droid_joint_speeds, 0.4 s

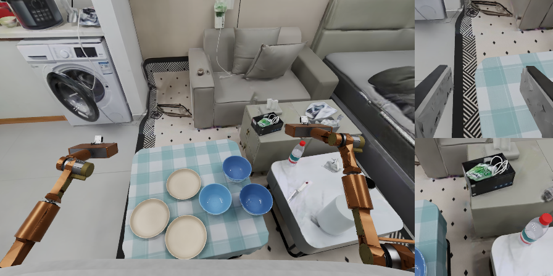R joints 115 -88 -70 -79 12 51 -8, 740 -424 405, 81 1 -58, 2 -100 0, 84. L joints 75 99 -95 -85 8 45 -16, 662 456 345, 80 -2 -61, 1 -100 4, 37. Base. Camera 73 1 1056, 67 -1 -74, 0 -100 1

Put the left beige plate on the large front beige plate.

[0.00, 0.00, 0.00, 0.00, 0.00, 0.00, 0.00, 0.00, 0.37, 0.10, 0.06, -0.11, -0.14, 0.00, -0.33, 0.64, 0.000, 0.000, -0.002]
